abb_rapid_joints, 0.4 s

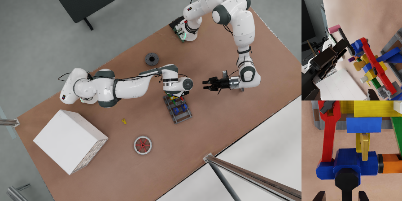R joints 34 44 32 -78 -5 113 72, 328 99 157, -29 8 -95, -21 -98 -2, 40. L joints -8 28 2 -104 -55 84 -105, 478 254 236, -52 -77 -37, 54 4 -84, 56. Camera 547 -258 1466, -16 9 -98, 56 83 -1
T_ROB_R: MoveAbsJ [33.7,44.3,31.6,-78.4,-5.1,112.8,72.2], vmax, fine, tool0;
T_ROB_R: g_MoveTo 39.6;
T_ROB_L: MoveAbsJ [-7.8,27.9,2.3,-103.8,-55.3,84.2,-105.3], vmax, fine, tool0;
T_ROB_L: g_MoveTo 55.7;

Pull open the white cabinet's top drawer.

T_ROB_R: MoveAbsJ [21.9,34.1,34.2,-87.4,0.4,103.2,60.9], vmax, fine, tool0;
T_ROB_R: g_MoveTo 39.4;
T_ROB_L: g_MoveTo 55.9;
